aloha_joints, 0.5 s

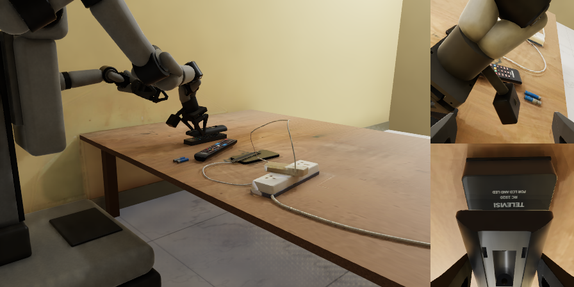R joints -31 -1 -35 -69 -101 -50 -62, 548 50 45, 35 2 -94, -3 100 1, 44. L joints 4 44 7 -113 38 31 -75, 449 155 179, 17 -97 -17, -89 -23 39, 63. Camera -258 -1025 341, 62 75 -25, 77 -64 0
[0.078, 0.760, 0.125, -1.971, 0.667, 0.540, -1.306, 0.70, -0.542, -0.022, -0.610, -1.208, -1.756, -0.877, -1.074, 0.49]

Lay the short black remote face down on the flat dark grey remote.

[0.072, 0.783, 0.116, -1.949, 0.597, 0.465, -1.319, 0.71, -0.536, -0.028, -0.617, -1.192, -1.779, -0.865, -1.048, 0.00]
